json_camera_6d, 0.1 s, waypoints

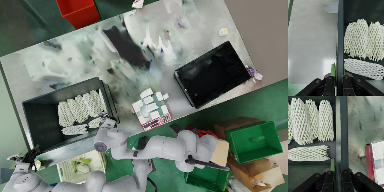R -263 167 1022, -10 -30 95, 94 -33 0, 12. L -816 384 1008, -19 -57 80, 93 -37 -5, 12. Camera 1355, -1 -6 -100
{"right": {"position": [-0.263, 0.167, 1.022], "rotation": [-0.316, -0.893, -0.321, 0.943, -0.333, -0.003], "gripper": 0.012}, "left": {"position": [-0.816, 0.384, 1.008], "rotation": [-0.326, -0.734, -0.596, 0.927, -0.373, -0.048], "gripper": 0.012}}

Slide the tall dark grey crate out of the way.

{"right": {"position": [-0.263, 0.129, 1.021], "rotation": [-0.392, -0.845, -0.364, 0.907, -0.421, 0.002], "gripper": 0.000}, "left": {"position": [-0.788, 0.403, 1.003], "rotation": [-0.341, -0.728, -0.595, 0.914, -0.404, -0.029], "gripper": 0.000}}
